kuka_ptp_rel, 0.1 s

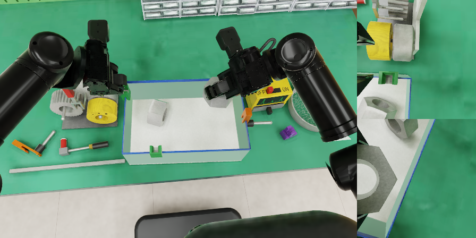R joints -49 -19 33 -70 -88 83 -43, 550 -111 163, 28 23 -93, 33 -93 -14, 86. L joints -77 37 -84 -68 137 54 63, 566 219 200, 26 8 -96, 0 -100 -8, 43. Camera 151 58 862, 41 -4 -91, -10 -99 0

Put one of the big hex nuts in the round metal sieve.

R: PTP_REL {A1 -2.63, A2 -0.62, A3 1.45, A4 3.64, A5 -7.11, A6 -0.09, A7 -4.19}
R: GRIP(44.4)
L: PTP_REL {A1 0.76, A2 1.76, A3 -0.02, A4 -2.57, A5 0.08, A6 -1.99, A7 1.97}
L: GRIP(43.6)
